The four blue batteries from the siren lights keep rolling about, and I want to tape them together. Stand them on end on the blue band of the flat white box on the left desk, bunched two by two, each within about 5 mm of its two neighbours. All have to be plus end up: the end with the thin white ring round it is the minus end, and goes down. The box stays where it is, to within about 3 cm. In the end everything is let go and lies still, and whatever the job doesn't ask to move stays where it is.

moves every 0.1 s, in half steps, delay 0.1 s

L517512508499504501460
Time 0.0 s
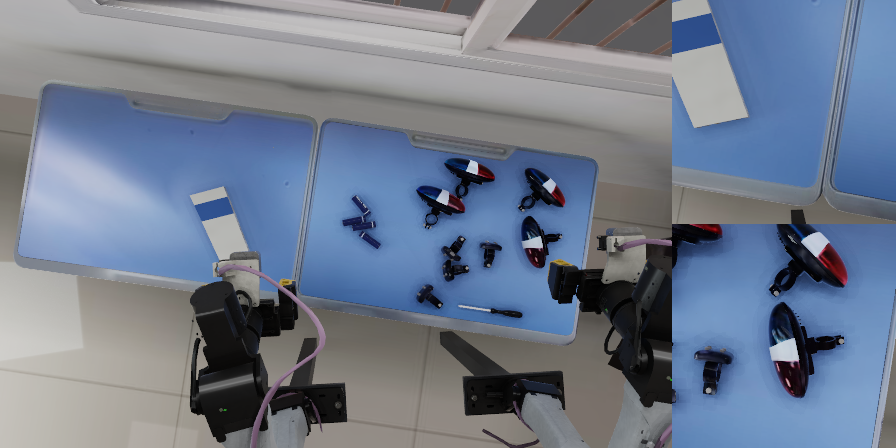C588 R603731244499588548600499504094 L468732235499588547600498505095

L536524515497508500460
L554540525497512500460
L560544530497512500478
L561544535499512501489
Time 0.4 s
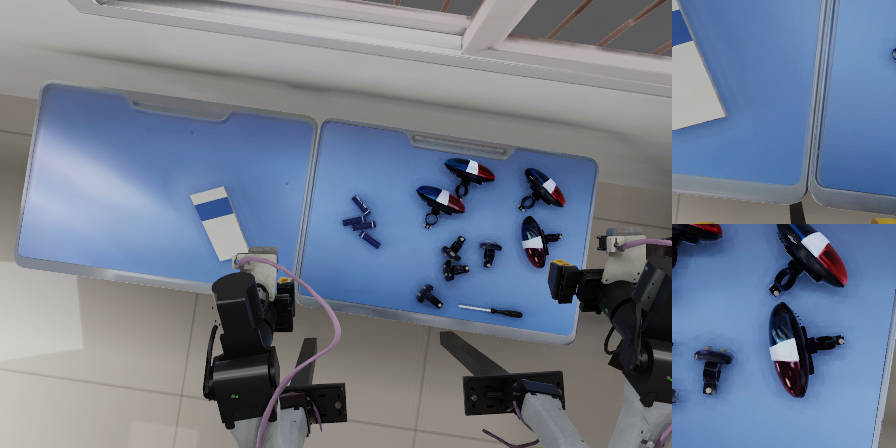C588 R603731244499588548600499504094 L476738237503590543600498496035

L560544539501510501500
L557550542500508500500
L558554543499508501500
L536536535
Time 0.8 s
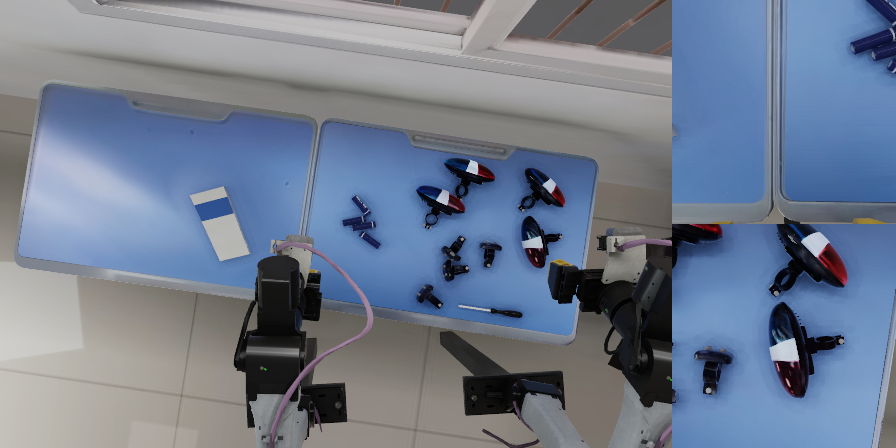C588 R603731244499588548600499504094 L487746241507591540599498487035

L537536534503504500500
L543540533503506500500
L554554536501508501500
L543542531500506500500
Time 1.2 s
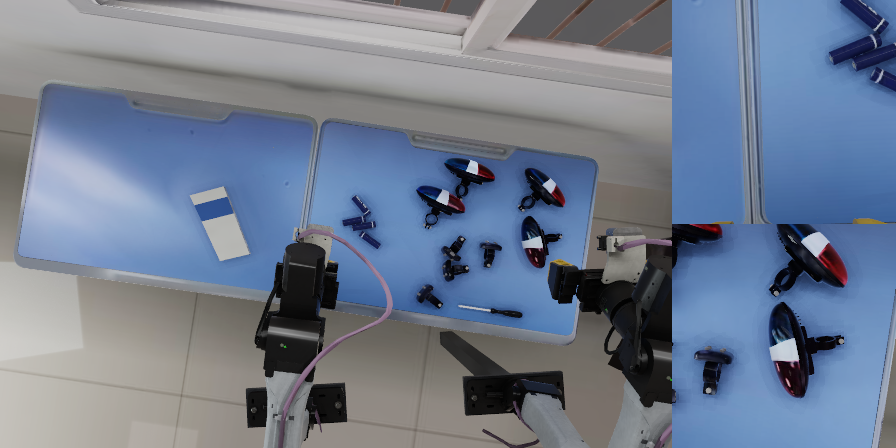C588 R603731244499588548600499504094 L493751245508592539598499483035

L541542532500506500500
L544542535501506501500
L554558536500510503500
L541548526499508501500
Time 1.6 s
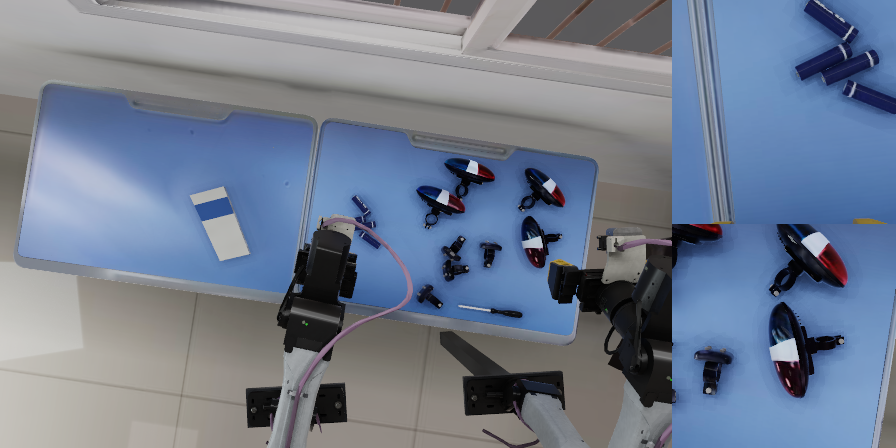C588 R603731244499588548600499504094 L502760249510593537597499475035

L538546526500506500500
L537540528503506500500
L541546529501506501500
L540546525499506501500
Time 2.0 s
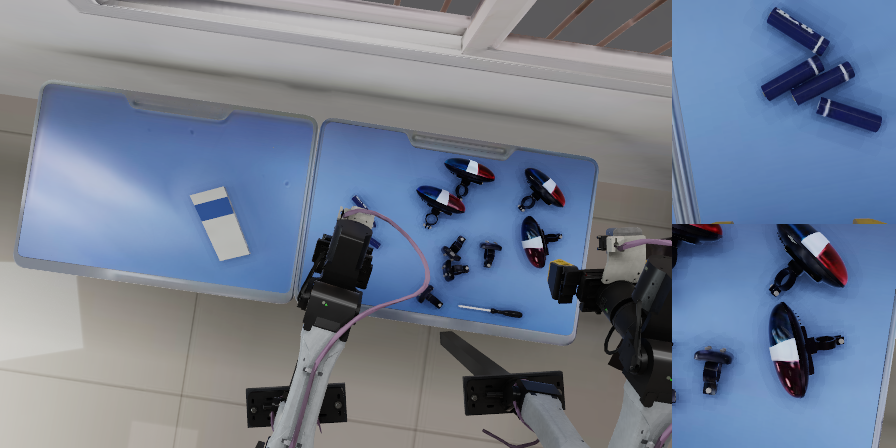C588 R603731244499588548600499504094 L509767252511593535596499470035

L528534519
L520526517500502500500
L516524513
L516526513
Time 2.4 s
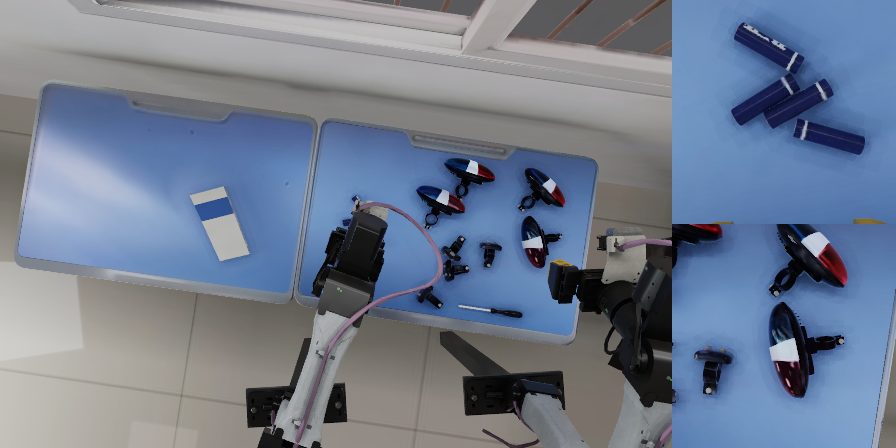C588 R603731244499588548600499504094 L513771254512593534595499468035

L516526510499502501500
L513524510
L511522508
L511522508499502501500
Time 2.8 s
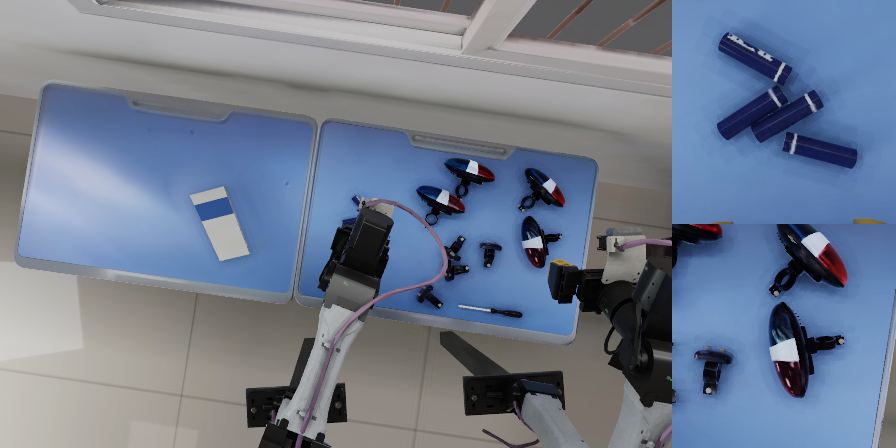C588 R603731244499588548600499504094 L515773255512593533594499466035

L510520507
L507518504
L503512503
L501510501
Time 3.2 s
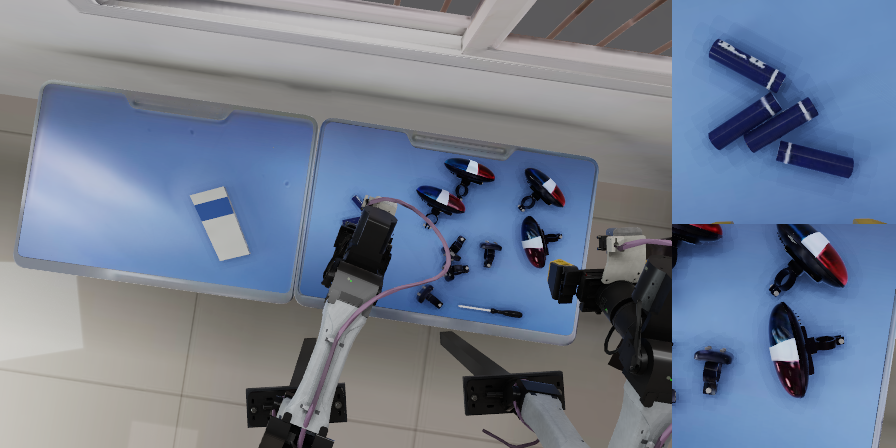C588 R603731244499588548600499504094 L516775256513593533594500466035

L501510501
L501510501
L500510500
L500510500
L500510500
L501510501
L500510500
L500510500
L500510500
L500510500
L500510500
L500508500
L500508500
L500508500
L501506499
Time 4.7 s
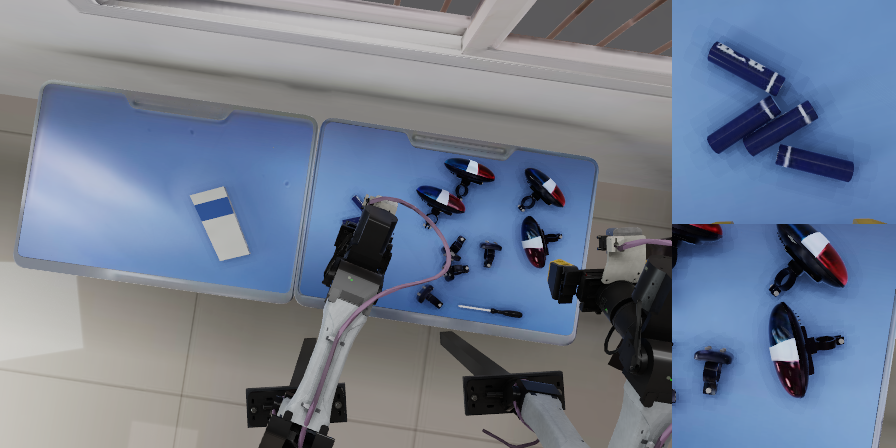C588 R603731244499588548600499504094 L516775256513594533594500466035

L501506499
L499506499
L499506499
L499504499
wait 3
L496506501503506500500
L492506503507514499500
L486508506511528497500
L485500510518540493500
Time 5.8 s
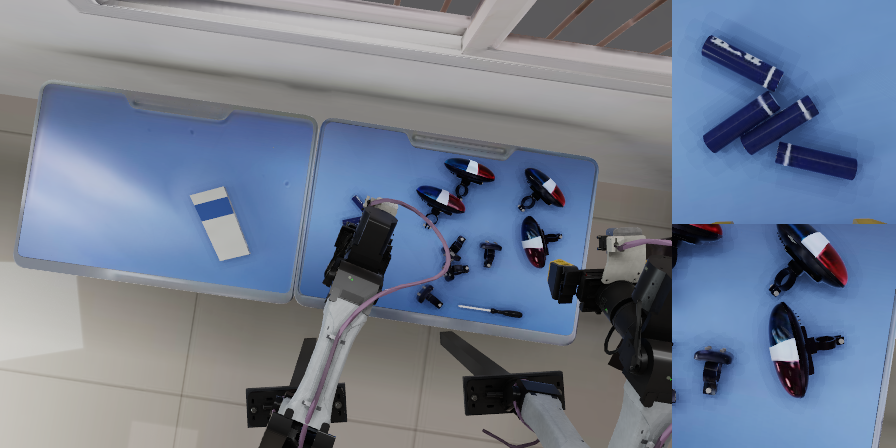C588 R603731244499588548600499504094 L516779255513594532592501461035

L482490516524548487500
L486484520527552484500
L492482520528556483500
L496484518529560481500
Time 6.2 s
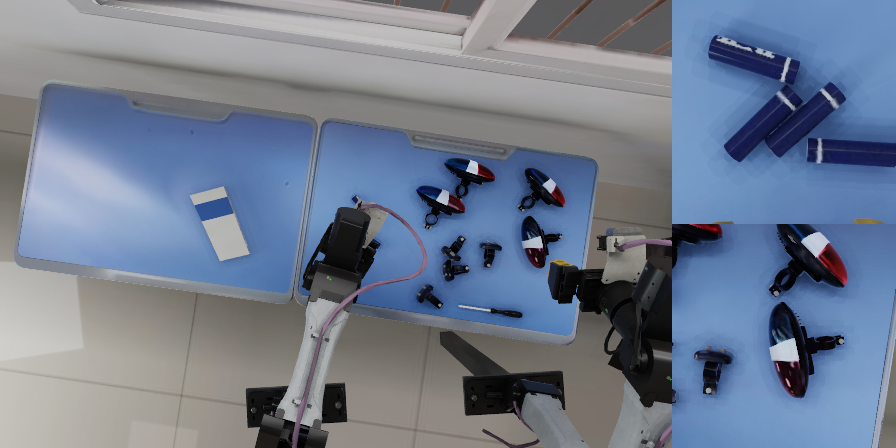C588 R603731244499588548600499504094 L510782257523591534583500444035

L497486514528560480500
L497486514527562478500
L499488516525562477500
L499496513524562476500
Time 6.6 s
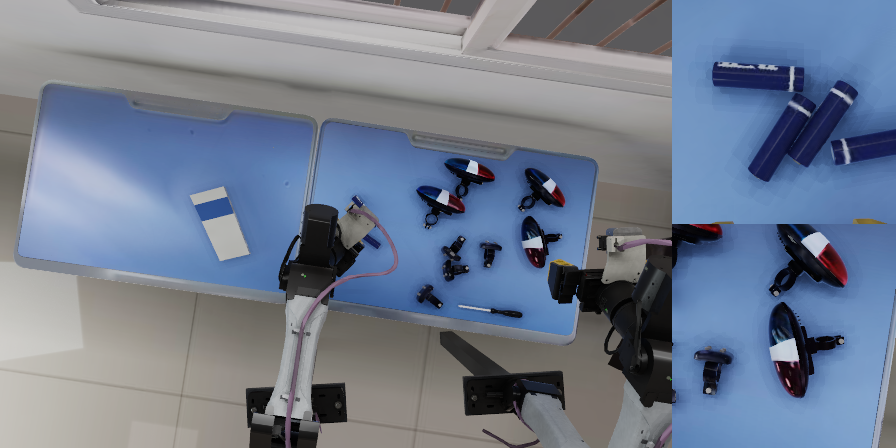C588 R603731244499588548600499504094 L507783258536587534569500428035

L500510508518562476500
L500512506518562476500
L501510507518562473500
L501504507517556474500
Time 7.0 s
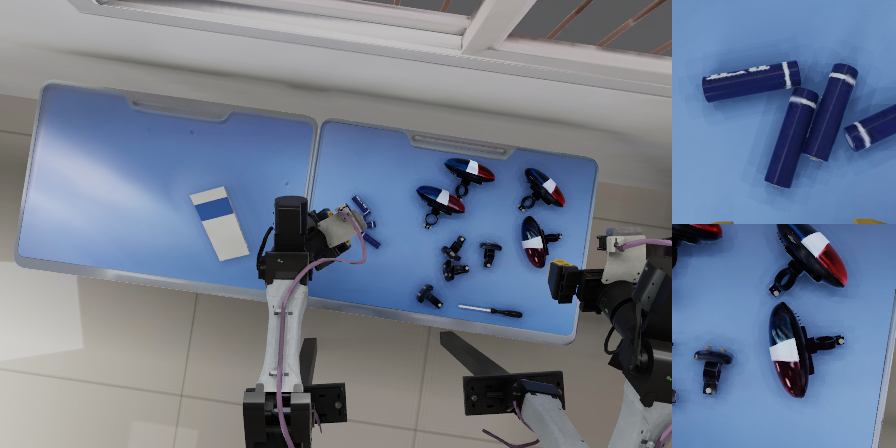C588 R603731244499588548600499504094 L503789260553581526546499411035

L504498504515548476500
L510498498511536480500
L513496496508526483500
L511496497505520483500
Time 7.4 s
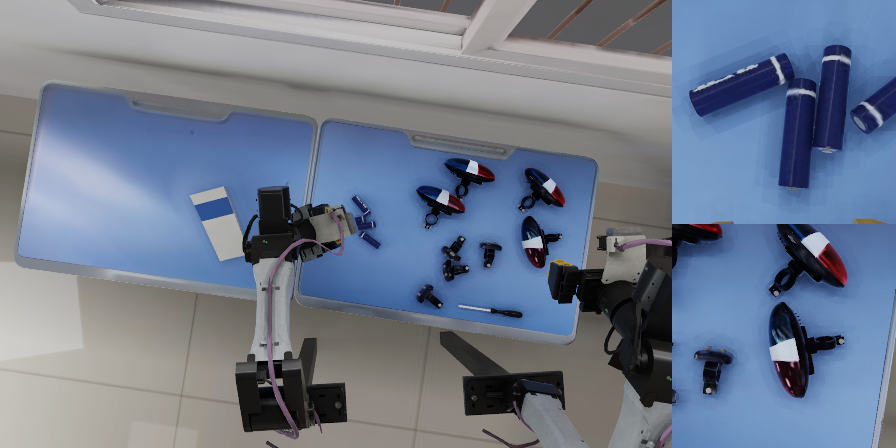C588 R603731244499588548600499504094 L502793261562576519529501404035

L507496499504516484500
L504498501503512486500
L504498499501512487500
L506494500501510487500
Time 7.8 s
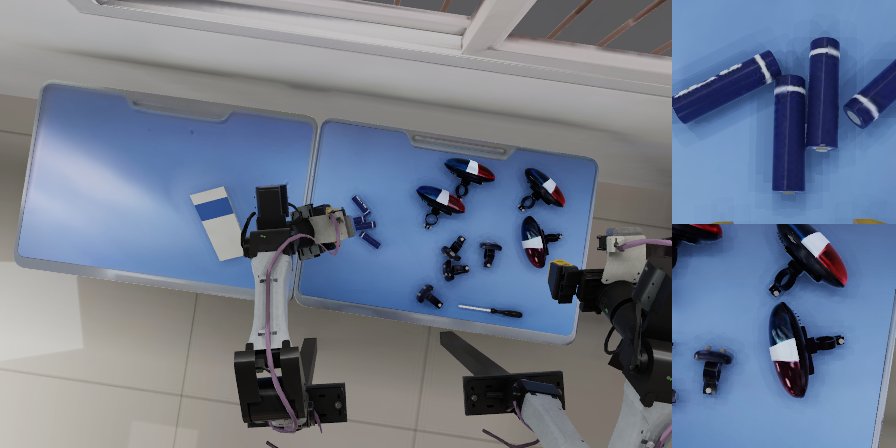C588 R603731244499588548600499504094 L502796261564575517523502403035

L506490500501508487500
L506484500501504487500
L506482500500502489500
L507482499500502489500
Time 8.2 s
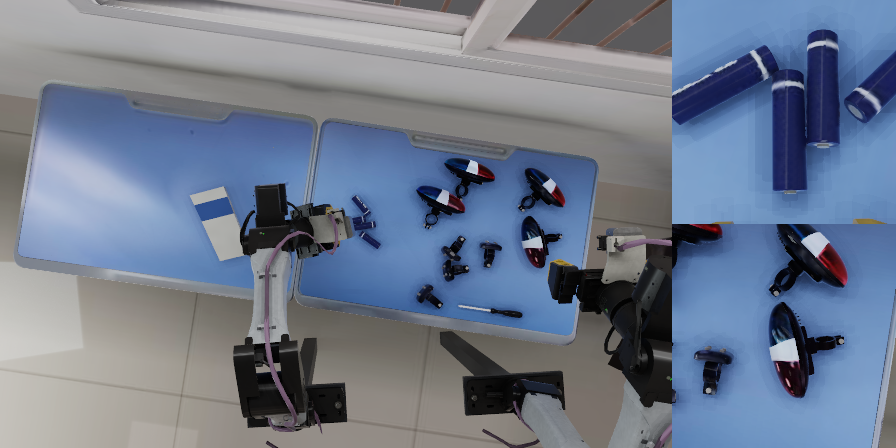C588 R603731244499588548600499504094 L502796261565574516521503402035

L507482499500502489500
L507482499500502489500
L507484499500502489500
L507484499500502489500
L506486500498502490500
L504486499499502493500
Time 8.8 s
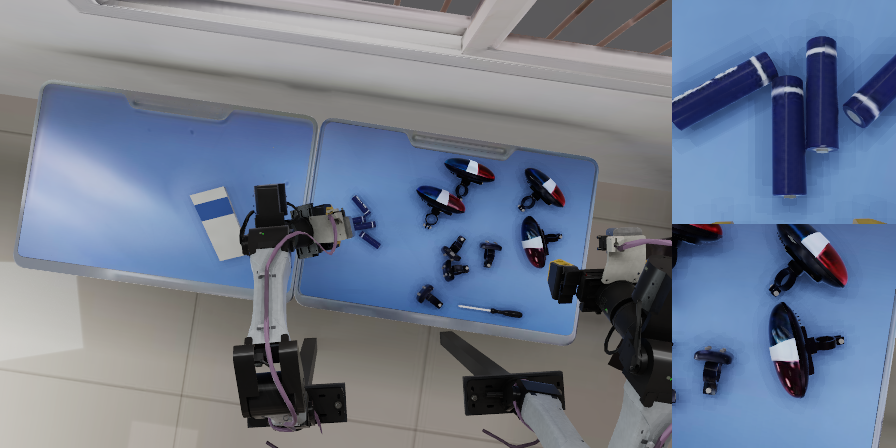C588 R603731244499588548600499504094 L502796261566573516521503402035

L503488500499502493500
L503488500499500493500
L503490500499500493500
L503490500499500493500
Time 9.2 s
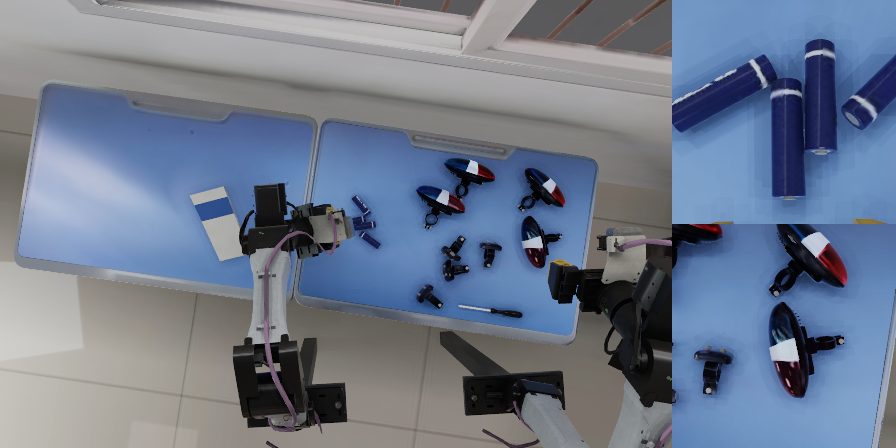C588 R603731244499588548600499504094 L502796261566573516520503402035

L503490500499500493500
L503490500499500493500
L503490500499500493500
L503490500499500493500
L503494500
L504498499
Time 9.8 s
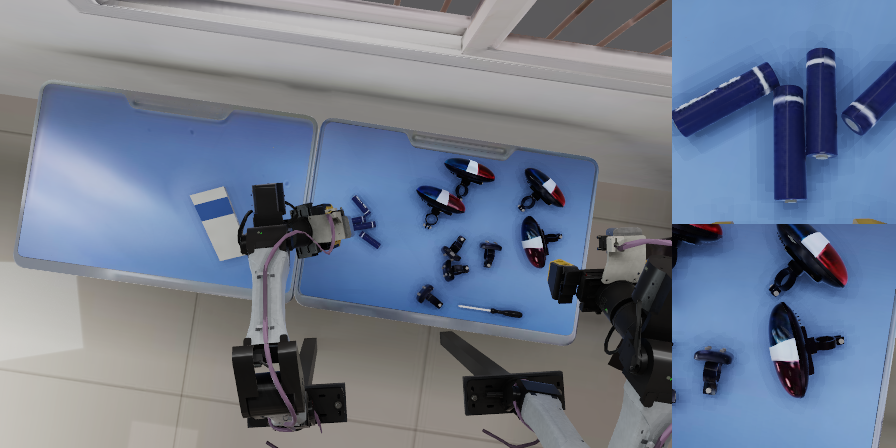C588 R603731244499588548600499504094 L503794262568571516521502402035

hold
hold
hold
L513518501
L523530505
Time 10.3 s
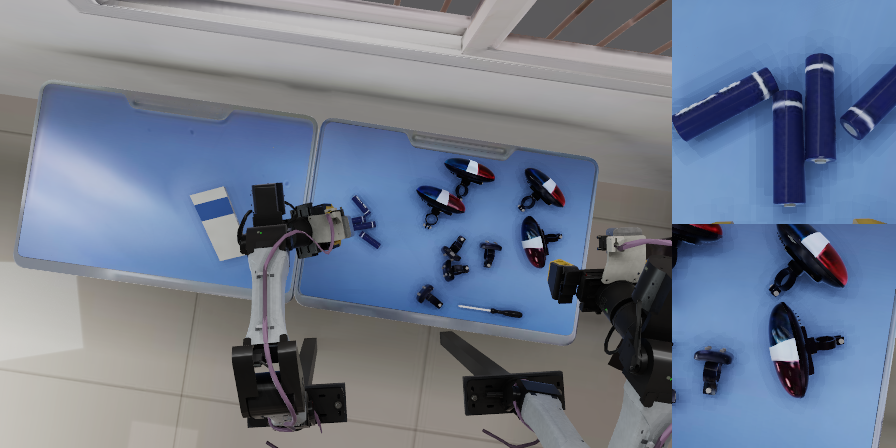C588 R603731244499588548600499504094 L503794262569571516521501402035

L523532505
L521536504
L518534501
L516534501
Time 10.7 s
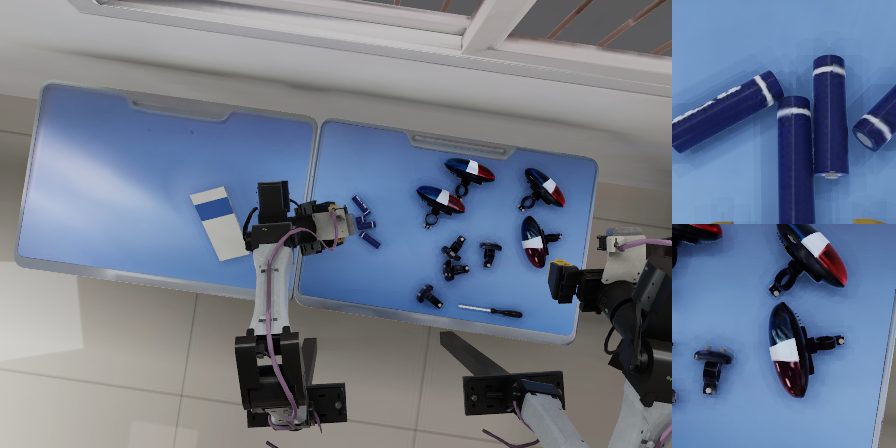C588 R603731244499588548600499504094 L505799263569571515521501402035

L514532500
L513528498
L508528497
L508528497
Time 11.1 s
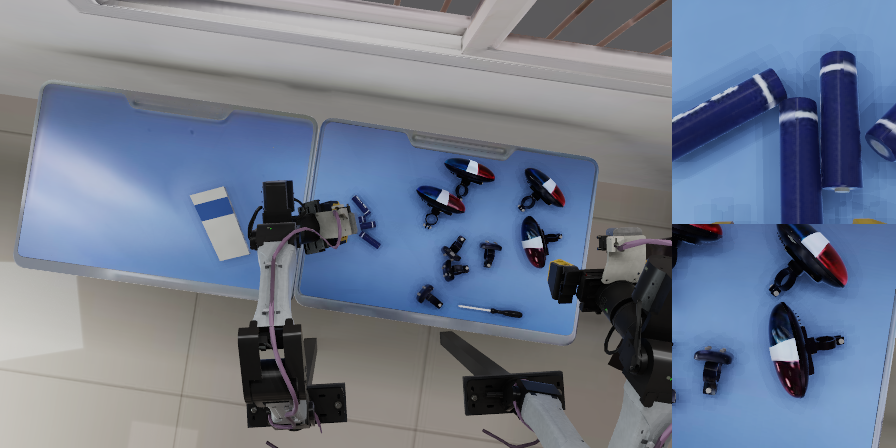C588 R603731244499588548600499504094 L506802264569571516521501402035

L507528496
L508524494
L507518493
L506514494
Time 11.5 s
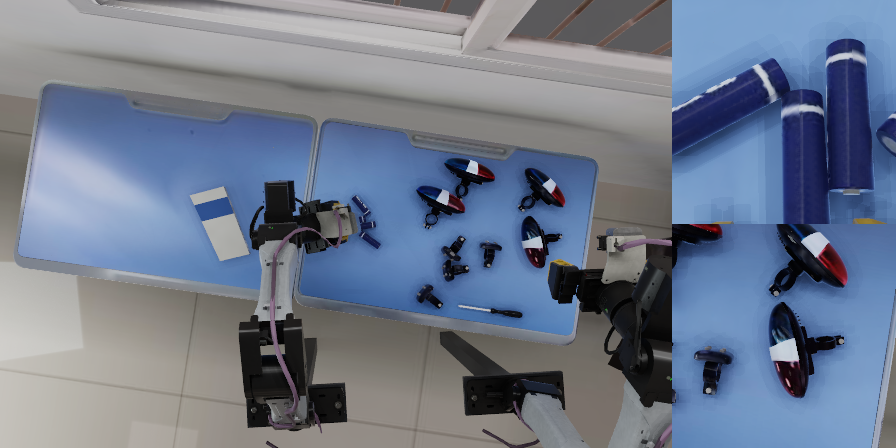C588 R603731244499588548600499504094 L507804264569570516521501402035

L504512493
L506512491
L506512491
L506512491
L506512491
L506512491
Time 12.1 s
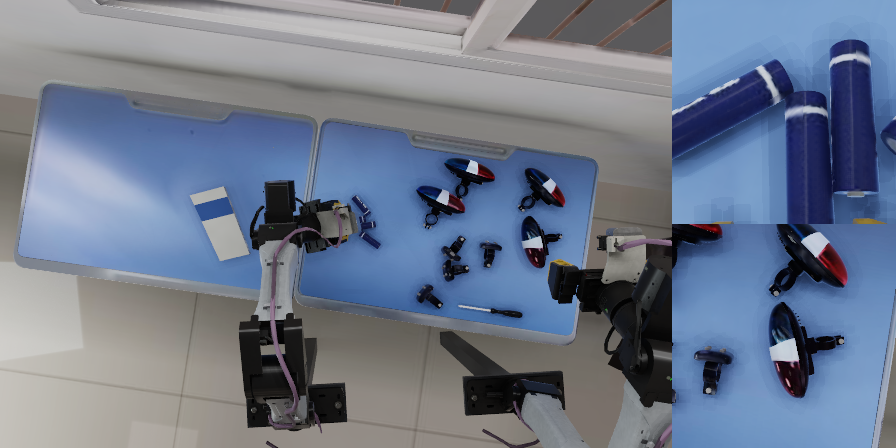C588 R603731244499588548600499504094 L507804264569570516521502402035

L504512490
L501512490
L499512493
L497512492497500506500
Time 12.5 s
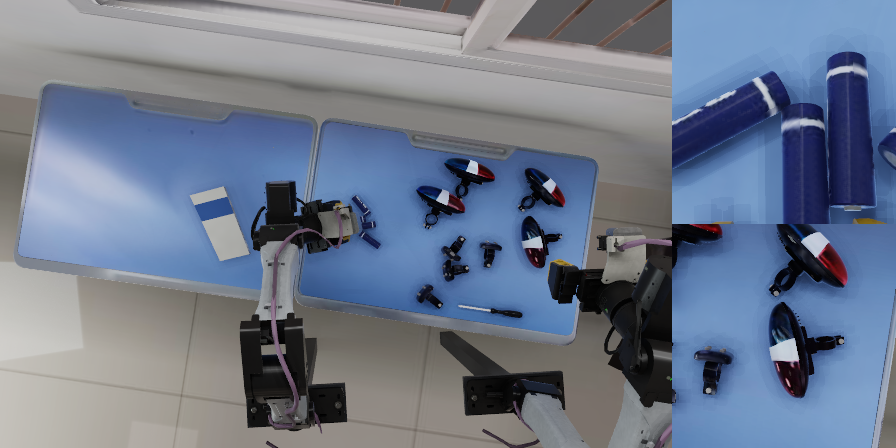C588 R603731244499588548600499504094 L508804264571569517521502402035

L497512492497500506500
L497512492497500506500
L496512493496500507500
L496512493496500507500
L496512493496500507500
L496512493496500507500
L496512493496500507500
L496512493496500507500
L496512493497500506473
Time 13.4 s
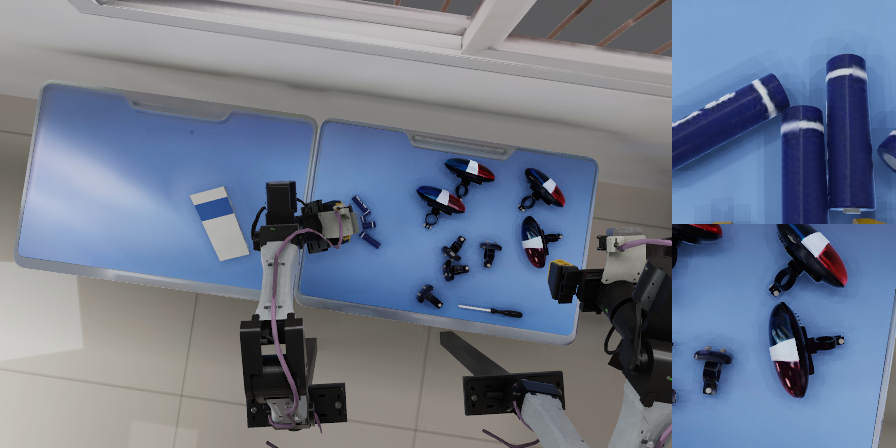C588 R603731244499588548600499504094 L508804264571569517521502402035

L494512494499500507473
L493512499500500508488
L490512499500498508495
L490512499500498508495
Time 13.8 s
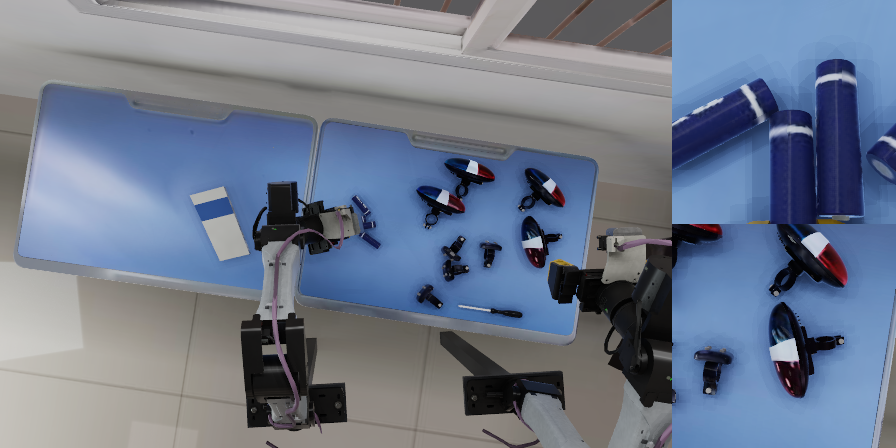C588 R603731244499588548600499504094 L509804263571569515521500402013

L490512499500500508495
L490496499499500510490
L490480499499500513490
L486452500499500521490
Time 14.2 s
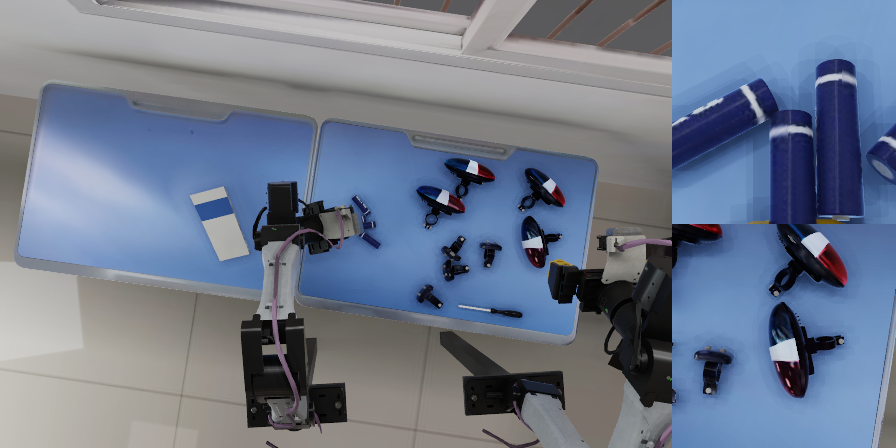C588 R603731244499588548600499504094 L509804263571569515521500402013

L483424500496500527490
L466408503496502538490
L453400510498502542490
L441412509498504548490
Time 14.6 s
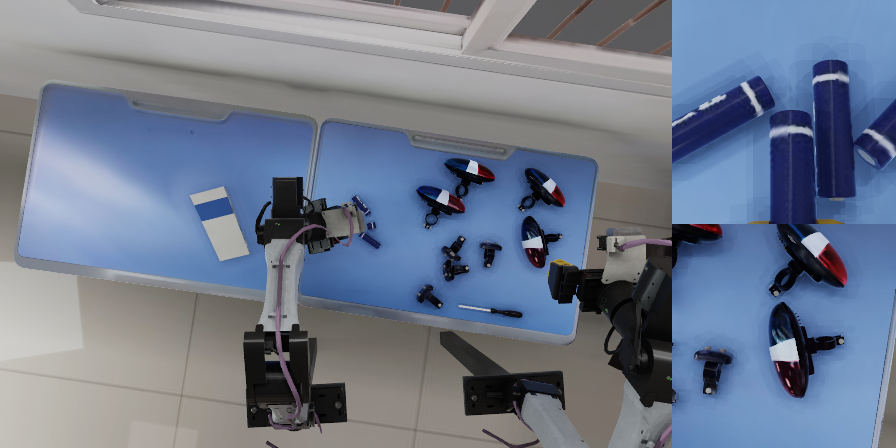C588 R603731244499588548600499504094 L506796265558580512520500402013

L434426499495504551490
L428442494492506554490
L424450492492506554490
L418460498491506555490
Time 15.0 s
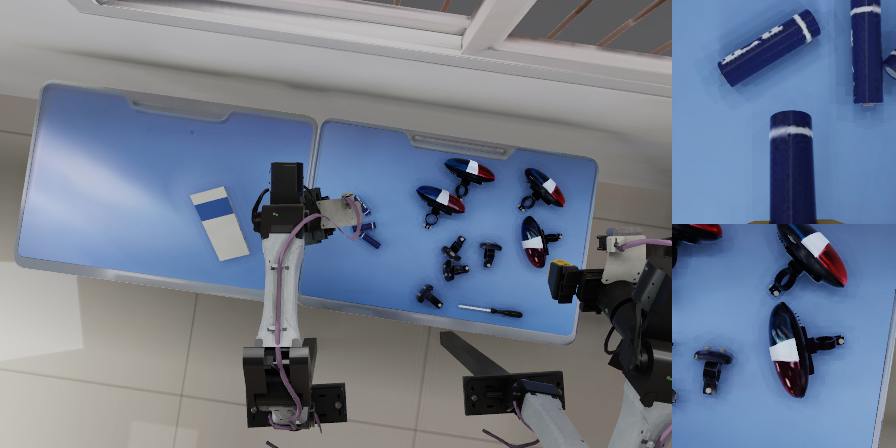C588 R603731244499588548600499504094 L496787267537593509518502402013

L414472500489506554490
L409484501488506555490
L407490498488506555490
L404488501489506557490
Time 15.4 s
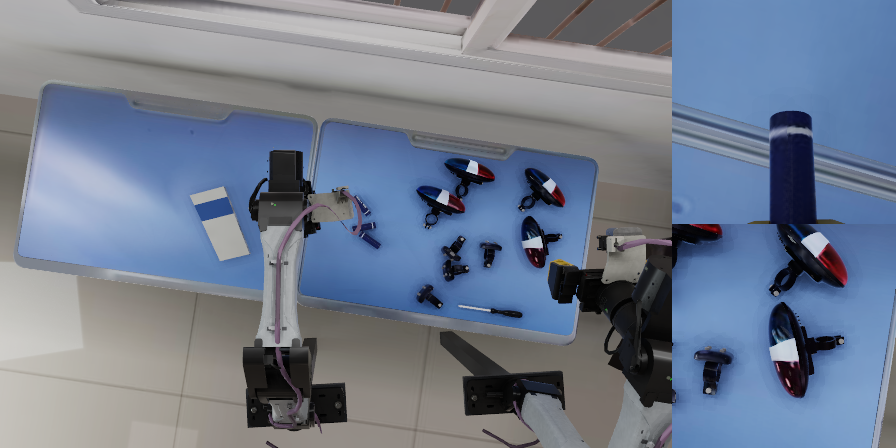C588 R603731244499588548600499504094 L485785268511599504515502401013

L402484505492506557490
L404480510494506555490
L407478509494506555490
L407476509495504557490
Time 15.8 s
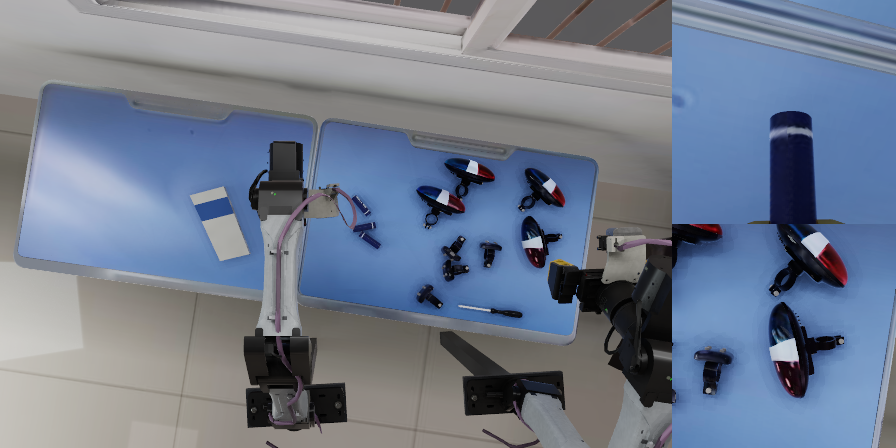C588 R603731244499588548600499504094 L475785269488599500512501401013

L407474509495504557490
L411472508496504558490
L414468511496504558490
L414472511496504558490
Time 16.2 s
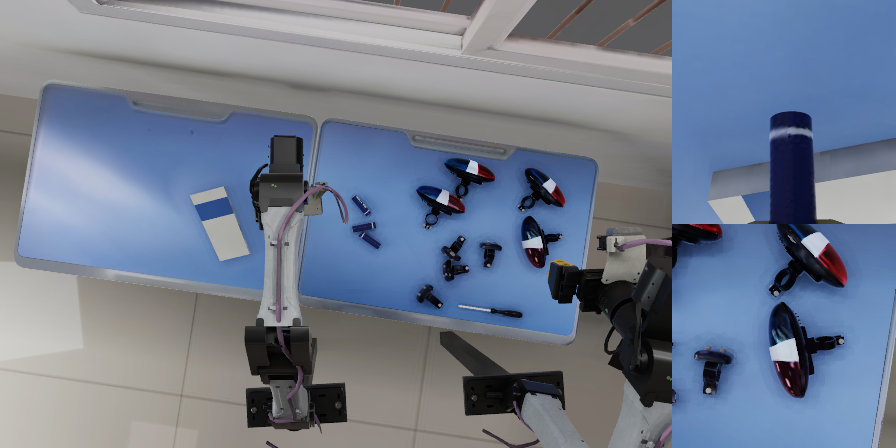C588 R603731244499588548600499504094 L464784271463593497509501400013

L418474512498504554490
L429478512499504544490
L439484511502504535490
L445492505502502527490
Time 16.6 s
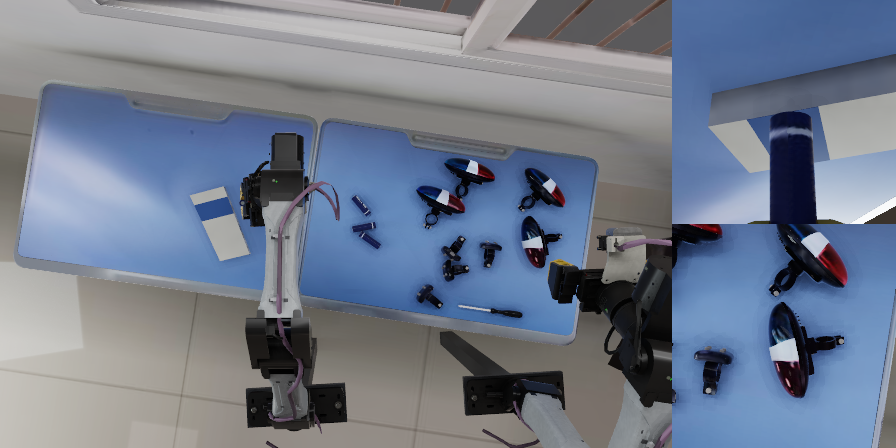C588 R603731244499588548600499504094 L455783272442581497506501400013

L448498502502502521490
L452496503503500517490
L458492506503500514490
L463490506504500513490
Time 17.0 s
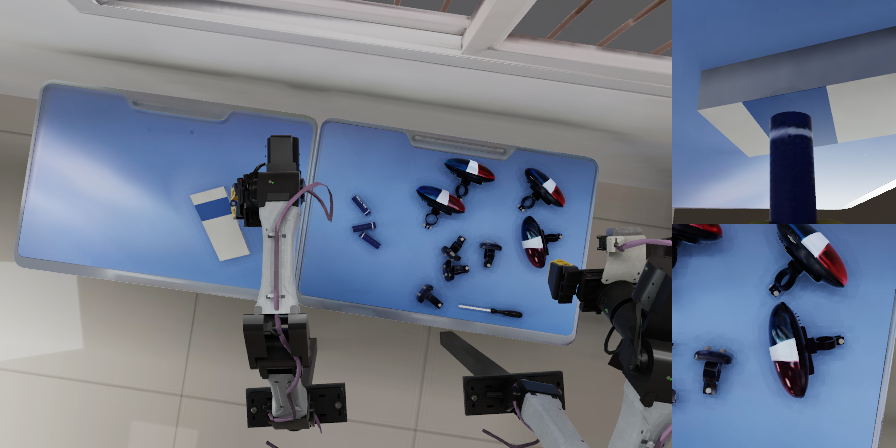C588 R603731244499588548600499504094 L450785272437577497505500400013

L465492505503500514490
L465494502502500513490
L467490502503500511490
L473488502503498508490
